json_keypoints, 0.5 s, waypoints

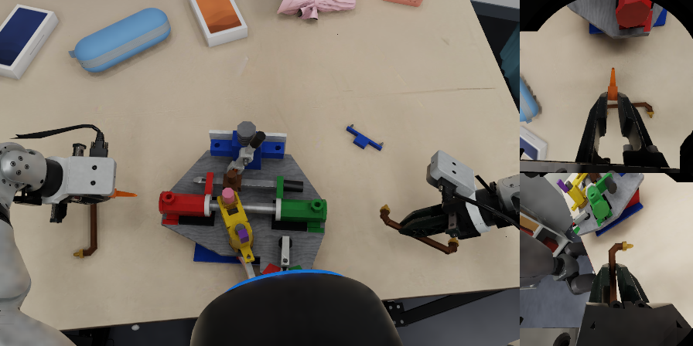R 233 -216 102, 8 77 -64, 79 -44 -42, 10. L 345 228 95, 19 -40 -90, -96 12 -26, 13. Camera 37 23 696, 46 -5 -89, -11 -99 0
{"right": {"points": [224.1, -307.7, 178.7, 221.6, -209.4, 108.3, 245.4, -222.4, 95.6]}, "left": {"points": [321.2, 276.1, 202.7, 328.6, 229.9, 90.9, 360.5, 226.0, 99.6]}}

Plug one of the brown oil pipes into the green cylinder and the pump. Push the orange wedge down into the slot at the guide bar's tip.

{"right": {"points": [284.4, -250.7, 203.0, 288.0, -133.9, 173.9, 296.7, -140.1, 157.0]}, "left": {"points": [328.6, 208.8, 261.5, 365.4, 190.4, 148.3, 378.8, 178.1, 156.4]}}
